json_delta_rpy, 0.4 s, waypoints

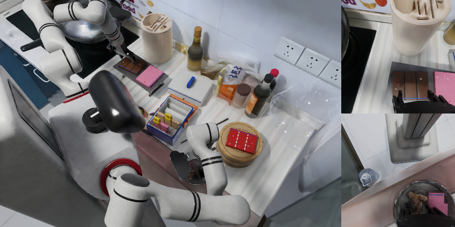R 262 -157 19, 0 0 -100, 8 100 0, 34. L 253 414 148, 24 13 -96, 49 -87 0, 62. Camera 9 -397 978, 27 46 -84, 86 -50 0

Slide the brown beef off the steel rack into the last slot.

{"right": {"position": {"x": 0.4, "y": -0.1, "z": 54.9}}, "left": {"position": {"x": 55.9, "y": 31.5, "z": -17.6}, "grip": 1.00}}
